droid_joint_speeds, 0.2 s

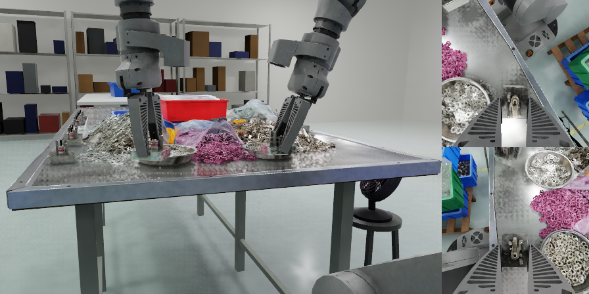R joints 13 -29 -97 -100 70 -58 13, 470 73 52, 7 36 -93, 98 -19 0, 55. L joints -33 60 128 -82 -7 -19 -64, 500 349 56, -4 -6 -100, -80 59 0, 54. Camera -236 492 187, 91 -36 -17, -37 -93 0

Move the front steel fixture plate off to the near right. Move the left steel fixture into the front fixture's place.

[0.09, -0.42, -0.13, -0.27, -0.18, 0.14, 0.22, 0.89, -0.17, -0.04, 0.18, -0.50, -0.32, 0.95, 0.09, 0.90]
